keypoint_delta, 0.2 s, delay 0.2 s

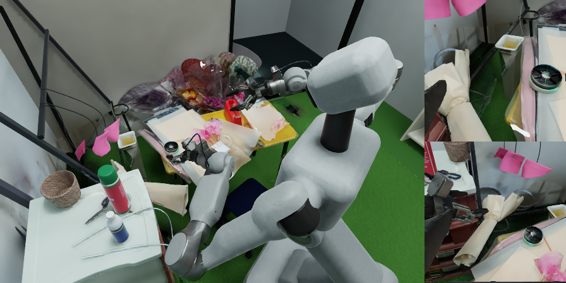R 67 703 894, -93 34 -12, -13 0 99, 100. L -172 892 789, -69 42 58, 65 1 76, 99. Camera 1135, 0 73 69, 100 0 0

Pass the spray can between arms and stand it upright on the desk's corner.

R500500500501500496499500505 L511481479496488506495493495
